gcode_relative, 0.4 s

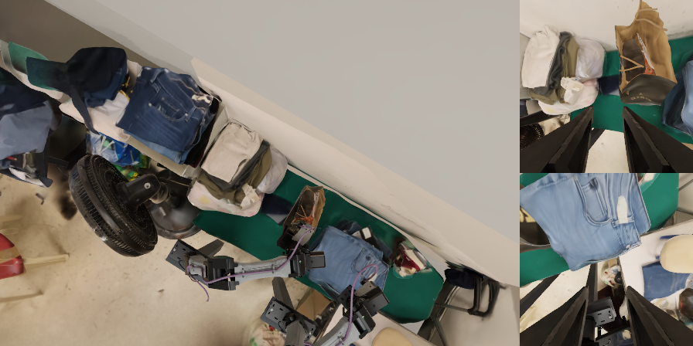R 213 -351 374, 8 -14 -99, -27 -96 11, 44. L 308 -41 339, 49 30 -82, 1 -94 -34, 35. Camera 295 92 1698, 11 6 -99, 51 -86 0

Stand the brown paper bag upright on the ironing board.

T1 G91 G1 X0.0 Y0.0 Z0.0 A0.0 B0.0 C0.0 S45.3
T2 G91 G1 X-3.8 Y3.8 Z0.3 A0.6 B0.2 C-0.3 S34.6
